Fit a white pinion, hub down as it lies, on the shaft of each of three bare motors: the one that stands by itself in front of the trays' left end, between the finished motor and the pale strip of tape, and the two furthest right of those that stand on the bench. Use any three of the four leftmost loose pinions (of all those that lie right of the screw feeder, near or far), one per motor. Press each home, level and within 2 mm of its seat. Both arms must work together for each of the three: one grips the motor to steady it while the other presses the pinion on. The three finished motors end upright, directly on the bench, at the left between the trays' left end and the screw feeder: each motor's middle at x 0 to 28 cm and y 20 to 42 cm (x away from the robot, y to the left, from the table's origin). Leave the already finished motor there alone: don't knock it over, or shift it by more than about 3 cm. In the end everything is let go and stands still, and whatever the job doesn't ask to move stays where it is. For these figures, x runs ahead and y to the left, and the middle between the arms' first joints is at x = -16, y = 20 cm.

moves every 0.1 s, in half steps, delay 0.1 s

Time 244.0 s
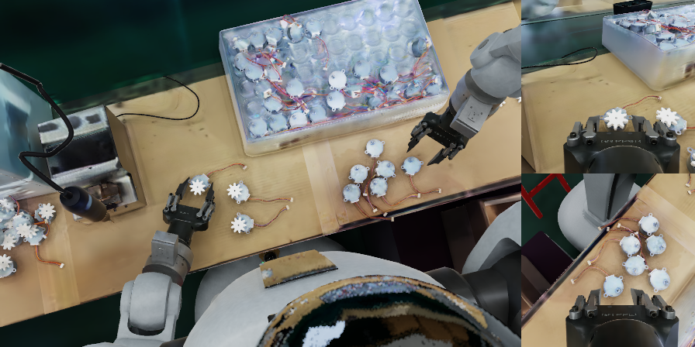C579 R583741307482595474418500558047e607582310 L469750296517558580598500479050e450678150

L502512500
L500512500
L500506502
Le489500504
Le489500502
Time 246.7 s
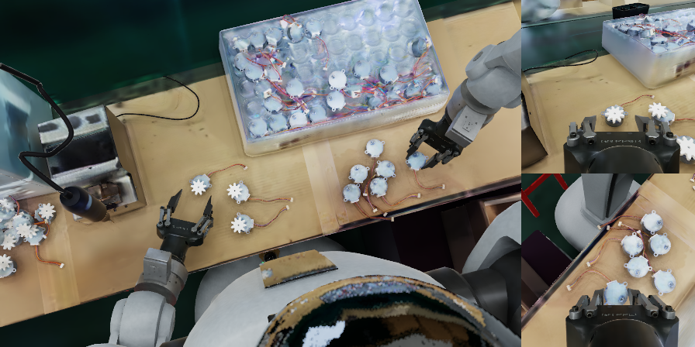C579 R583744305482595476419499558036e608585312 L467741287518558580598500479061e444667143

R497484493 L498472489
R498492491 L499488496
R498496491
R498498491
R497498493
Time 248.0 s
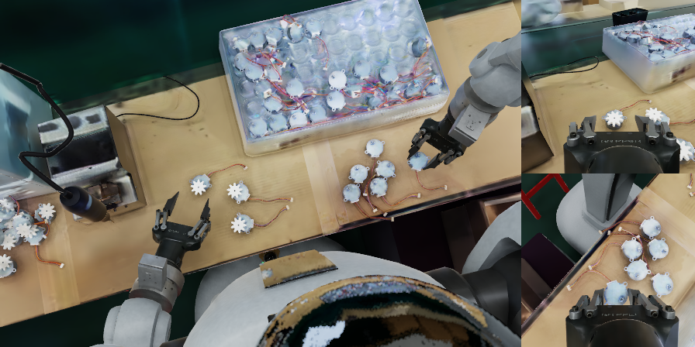C579 R581741304481595476421500562036e608582310 L467738286518558580598500479062e443663141

R457486499500528500490
R447486499500534502490
R441492497500536502490
R443496498500536500490
R442498495500536502490
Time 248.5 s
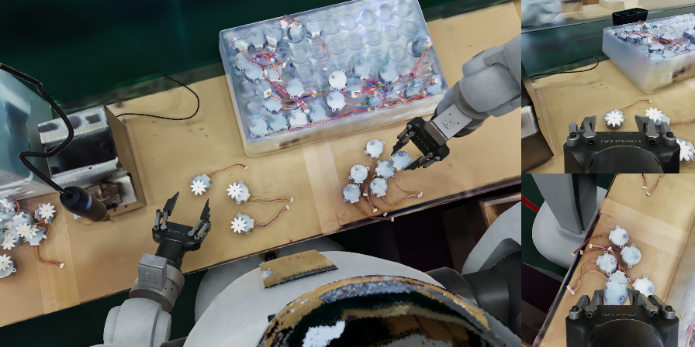C579 R568739304474595484448500585036e609581309 L467738286518558580598500479062e443663141

R442500493500536502490
R442500493500536502490
R440498495500536502490
R442500493500536502490
R440500493500534502490
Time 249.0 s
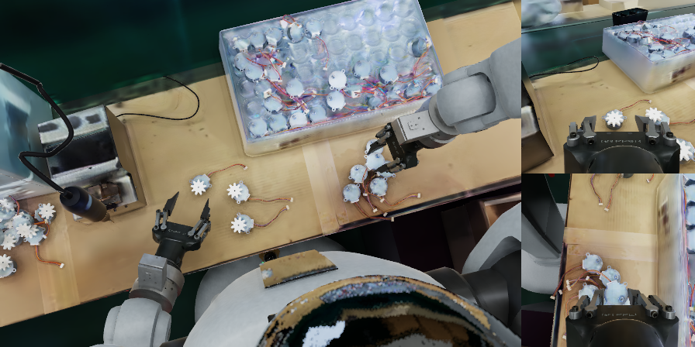C579 R554739304470595494480500598036e612585309 L467738286518558580598500479062e443663141

R440498493500536502490
R440498495500536502490
R443498491500536502490
R440498493500536502490
R441500491500534502490
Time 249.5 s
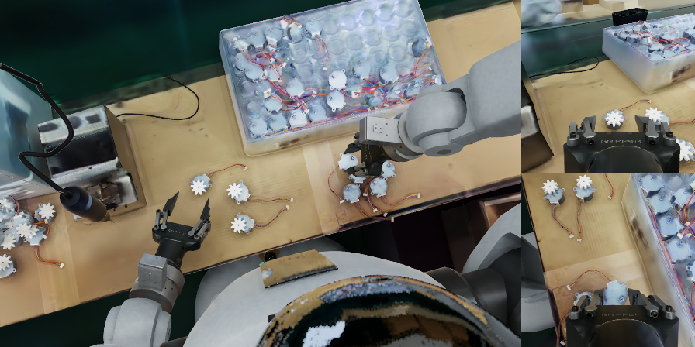C579 R540739304470595506516499599036e613595313 L467738286518558580598500479062e443663141

R440500493500534502490
R451518491498528502490
R457538492500522502490
R478552497500512500490
R493556503
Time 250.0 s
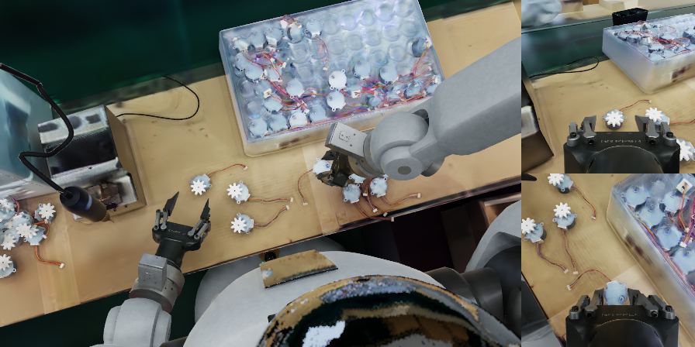C579 R531746301470595511535501594036e609607319 L467738286518558580598500479062e443663141

R500542510
R500528510
R499514512502502500514
R500506510502502500513
R500502510502500500511
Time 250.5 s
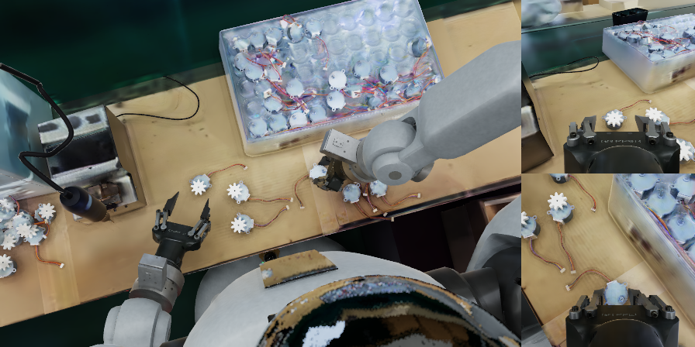C579 R531751301471595511535501594047e607612321 L467738286518558580598500479062e443663141

R500502508
R502502509
R502502511
R501502506
hold
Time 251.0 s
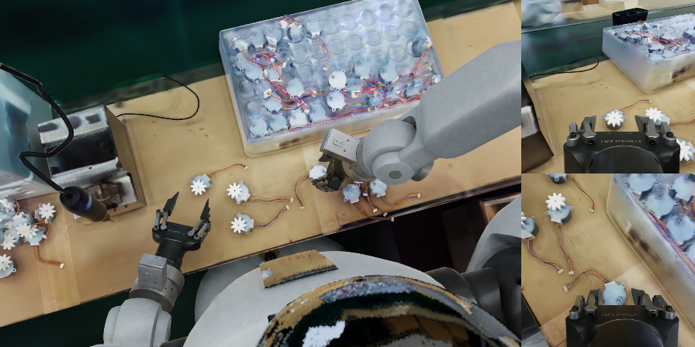C579 R531751302471595511535500594049e607611321 L467738286518558580598500479062e443663141

hold
R502482502
R503464503
R511444498
R520436494
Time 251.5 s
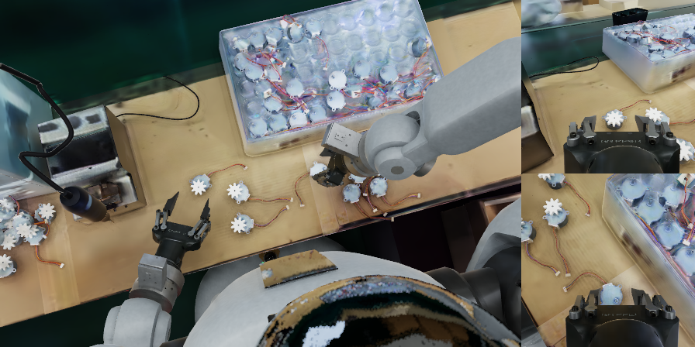C579 R533743304471595512535499594049e612606317 L467738286518558580598500479062e443663141

R538456502498496500500
R556478508500492500500
R571494514500492500500
R573498512498492500500
R573500520500494498500
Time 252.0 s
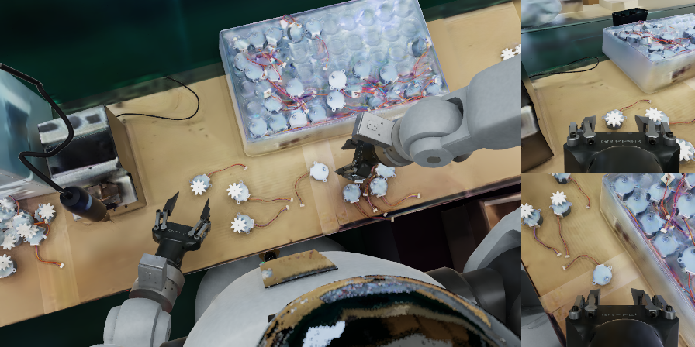C579 R547739306469595508527500596049e623596306 L467738286518558580598500479062e443663141

R572502524500494498500
R573502522500494498500
R574502527500494498500
R572502524500494500500 L518500504500510500500
R574502525502494498500 L536498506500518500500
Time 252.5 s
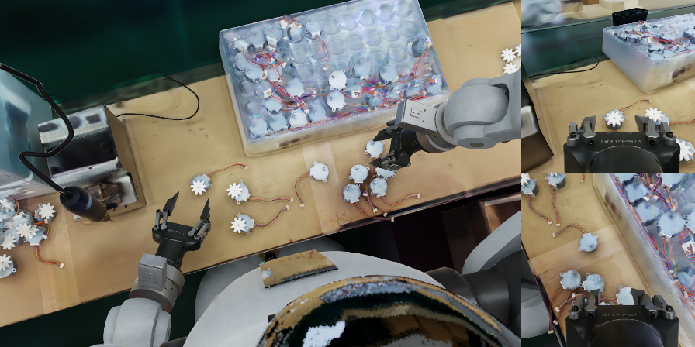C579 R562739311468595506520500598049e628589298 L468738286520558579597500476062e441664142

R575502523500494498500 L553498510500526500500
R573502522500494498500 L565500510500532500500
R574502525500494498500 L567500513502534502500
R573502522500494498500 L567502511500534502500
R576502525502492498500 L568502509500534500500
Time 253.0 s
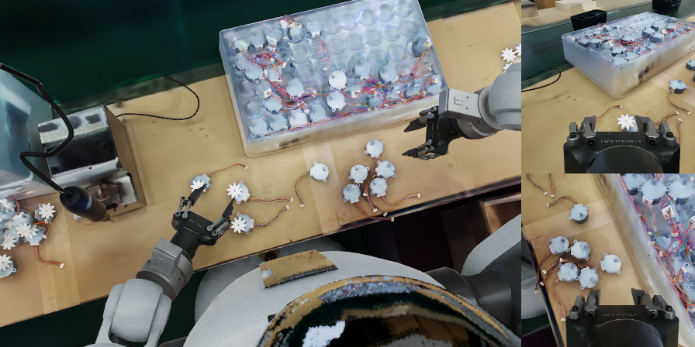C579 R581739316468595504512500599049e630585293 L486737289543558569585500447062e429672153

R575502523500492498500 L565502510500532500500
R576502525500494498500 L565504510500532500500
R574500527500492498500 L567500513500534500500
R574502529500492498500 L565504510500534500500
R573502531500492498500 L565502512502534500500
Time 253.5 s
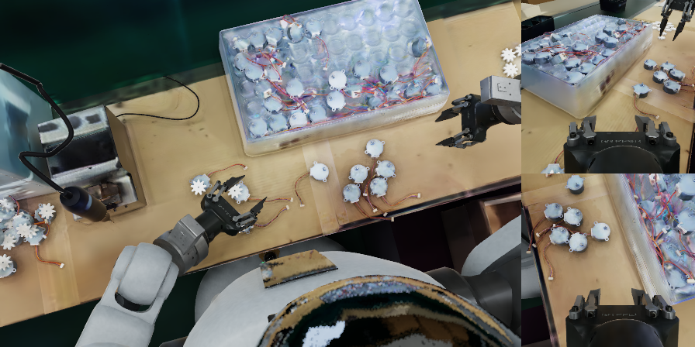C579 R598739322467595501504500600049e630585293 L504737291562557553565500424062e422683170

R570502536500492498500 L565508512500532502500
R565502541500492498500 L564508514500530502500e504548577
R555506547500494498500 L562514516500524500500e516544567
R545508549 L554518516500516498500
R531506536502498498500e510522502 L537518510500512500500
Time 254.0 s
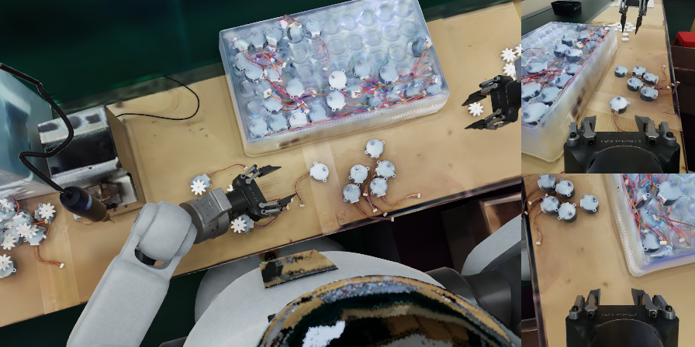C579 R612741332469595499498500600049e631588294 L519739295572558538547500412062e421692185

R528508523e511518498 L529518508500506500500
R527508516 L524520511
R528508512 L523520509
R522506511 L516514510
R517506508 L515510507
